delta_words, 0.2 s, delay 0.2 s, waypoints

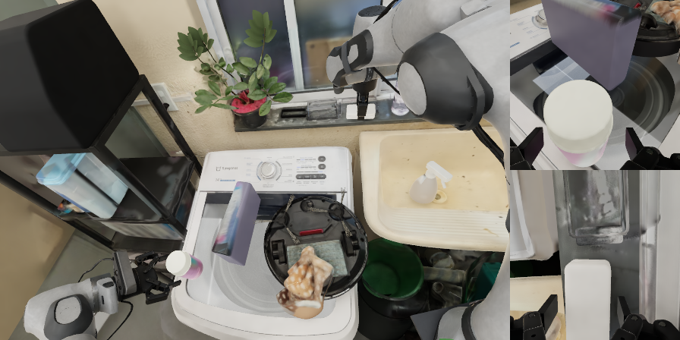R 221 679 756, 0 99 10, 23 -10 97, 69. L -433 754 277, 68 58 44, 48 9 -87, 88. Camera 998, -18 76 62, 97 23 0

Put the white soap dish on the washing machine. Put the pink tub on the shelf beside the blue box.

R down 10 away 4 tipaway 1 close 1 L right 12 down 10 away 14 tipaway 1 ccw 1 tipright 1
